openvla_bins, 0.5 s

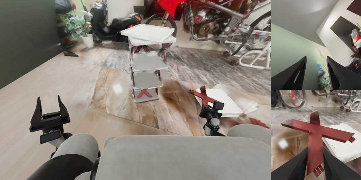R 499 114 642, 29 -53 79, 96 20 -22, 32. L -298 32 314, 5 -98 -19, 77 -9 64, 46. Base. Camera 733, -1 -70 -71

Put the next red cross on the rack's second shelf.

128 128 128 128 128 128 0 128 128 128 128 128 128 130 120 146 134
